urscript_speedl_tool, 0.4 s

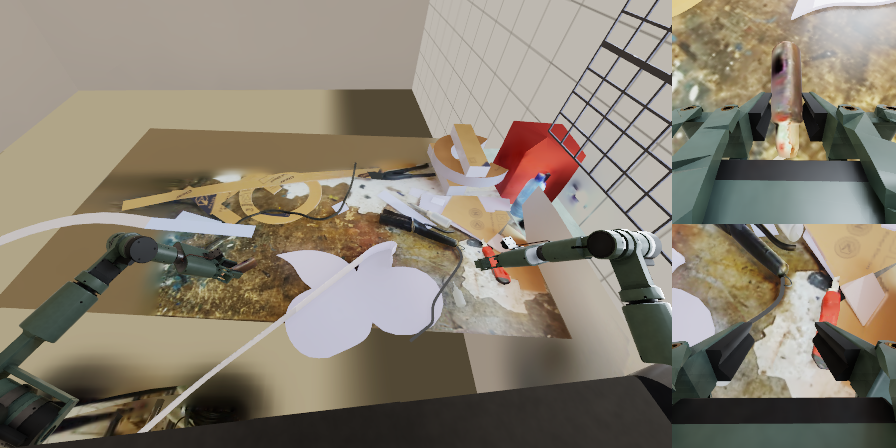R 461 726 492, -16 87 47, 96 1 29, 61. L -318 792 501, 47 82 33, 57 0 -82, 31. Base. Head -6 49. Camera 821, 0 75 66, 100 -1 0

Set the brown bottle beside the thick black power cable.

speedl(in_tool([-0.041, 0.160, 0.008, -0.25, -0.02, 0.40]), a=5) # right
rq_move(50) # right
speedl(in_tool([-0.001, 0.000, 0.000, 0.00, 0.00, 0.00]), a=5) # left
rq_move(255) # left
set_base([0.000, 0.000, 0.000])
set_head([0.00, 0.00])
